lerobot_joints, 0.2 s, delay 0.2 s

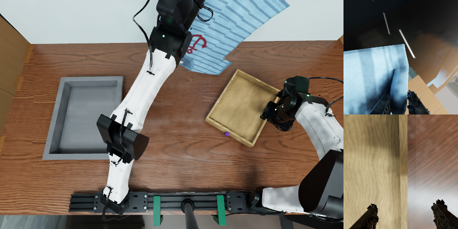R joints -13 94 60 -45 3 17, 309 -333 82, 17 -9 -98, -53 -85 -1, 44. L joints -29 129 139 16 6 -68, 552 -67 552, 74 -51 44, -57 -12 81, 12. Camera 64 35 799, 35 3 -94, 1 -100 -3
{"right_j1.pos": -12.6, "right_j2.pos": 93.6, "right_j3.pos": 60.1, "right_j4.pos": -45.4, "right_j5.pos": 2.8, "right_j6.pos": 17.2, "right_grip.pos": 49, "left_j1.pos": -29.1, "left_j2.pos": 129.3, "left_j3.pos": 138.9, "left_j4.pos": 16.4, "left_j5.pos": 6.3, "left_j6.pos": -67.8, "left_grip.pos": 13}

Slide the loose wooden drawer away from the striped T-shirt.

{"right_j1.pos": -11.7, "right_j2.pos": 92.9, "right_j3.pos": 57.7, "right_j4.pos": -43.8, "right_j5.pos": 3.8, "right_j6.pos": 18.8, "right_grip.pos": 50, "left_j1.pos": -29.1, "left_j2.pos": 129.3, "left_j3.pos": 138.9, "left_j4.pos": 16.4, "left_j5.pos": 6.3, "left_j6.pos": -67.8, "left_grip.pos": 0}
